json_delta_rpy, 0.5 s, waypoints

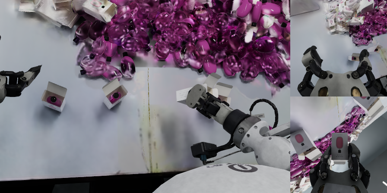R 295 -95 133, 63 43 -65, 8 79 61, 51. L 358 338 209, 78 -25 -58, -29 -96 2, 120. Camera 151 204 854, 19 -22 -96, -4 -98 21

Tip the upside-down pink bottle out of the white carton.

{"right": {"position": {"x": 0.7, "y": 29.0, "z": -32.1}, "rotation": {"roll": -17.3, "pitch": -4.7, "yaw": 14.5}, "grip": 0.40}}
